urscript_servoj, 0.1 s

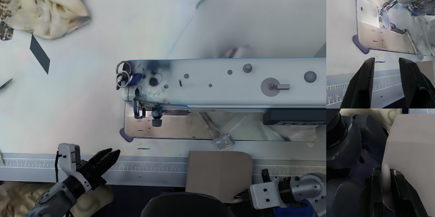R joints 6 -54 20 -18 11 -11 71, 68 -93 34, -27 80 -54, 96 22 -15, 9. L joints 48 59 28 -28 -91 26 -25, 161 204 77, 67 -55 -50, -10 -73 67, 28. Camera 152 3 861, 15 11 -98, 5 -99 -10
servoj([0.1001, -0.9494, 0.3530, -0.3116, 0.1860, -0.1942, 1.2460]) # right
rq_move(226) # right
servoj([0.8402, 1.0377, 0.4822, -0.4885, -1.5844, 0.4536, -0.4289]) # left
rq_move(167) # left

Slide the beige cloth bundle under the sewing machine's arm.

servoj([0.1607, -0.9944, 0.2480, -0.1290, 0.2498, -0.4669, 1.3101]) # right
rq_move(255) # right
